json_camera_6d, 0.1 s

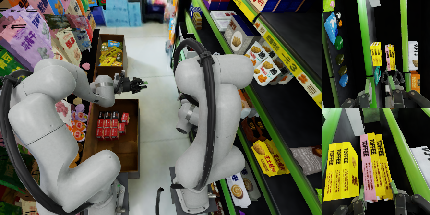R 274 -117 1042, 47 -72 51, 6 -54 -84, 48. L -107 -155 1069, 93 -12 36, 22 -58 -78, 36. Camera 1383, 6 -54 -84
{"right": {"position": [0.274, -0.117, 1.042], "rotation": [-0.881, -0.425, 0.209, 0.063, -0.544, -0.837], "gripper": 0.048}, "left": {"position": [-0.107, -0.155, 1.069], "rotation": [-0.301, -0.806, 0.510, 0.225, -0.580, -0.783], "gripper": 0.036}}

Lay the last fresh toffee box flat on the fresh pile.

{"right": {"position": [0.279, -0.114, 1.052], "rotation": [-0.878, -0.429, 0.212, 0.063, -0.543, -0.837], "gripper": 0.010}, "left": {"position": [-0.128, -0.153, 1.065], "rotation": [-0.300, -0.809, 0.505, 0.239, -0.576, -0.781], "gripper": 0.036}}
